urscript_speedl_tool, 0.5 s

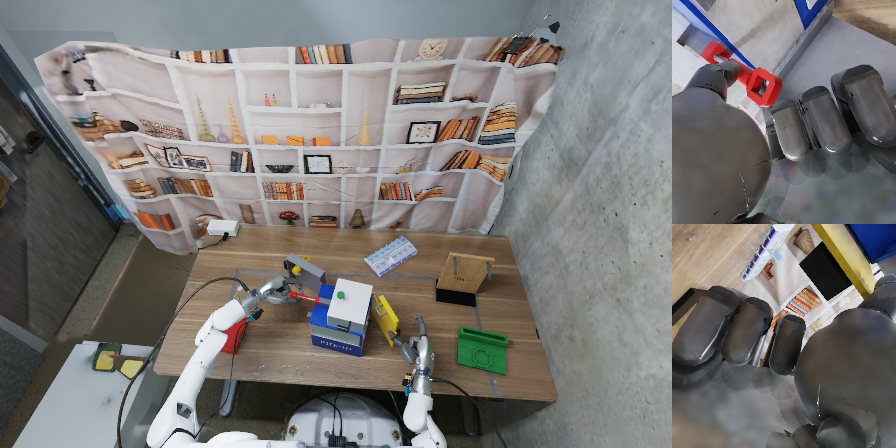R 217 1168 508, -54 26 80, -83 -1 -55, 93, tips -71 -102 236, -71 -215 237, -21 -135 138, -1 -137 134, 13 -143 127. L -138 1123 606, 87 44 -22, 11 27 96, 14, tips -59 154 215, -60 177 215, -33 154 123, -15 157 118, 1 164 112. Camera 1343, -1 77 64, 100 1 0

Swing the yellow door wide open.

speedl(in_tool([-0.014, -0.206, 0.049, -0.10, 0.00, -0.03]), a=5) # right
rq_move(1) # right
set_thumb([0.000, 0.000, 0.000]) # right
set_index([0.000, 0.000, 0.000]) # right
set_middle([0.000, 0.000, 0.000]) # right
set_ring([0.000, 0.000, 0.000]) # right
set_little([0.000, 0.000, 0.000]) # right
speedl(in_tool([0.022, 0.009, -0.046, 0.00, 0.00, 0.00]), a=5) # left
rq_move(255) # left
set_thumb([0.000, 0.000, 0.000]) # left
set_index([0.000, 0.000, 0.000]) # left
set_middle([0.000, 0.000, 0.000]) # left
set_ring([0.000, 0.000, 0.000]) # left
set_little([0.000, 0.000, 0.000]) # left
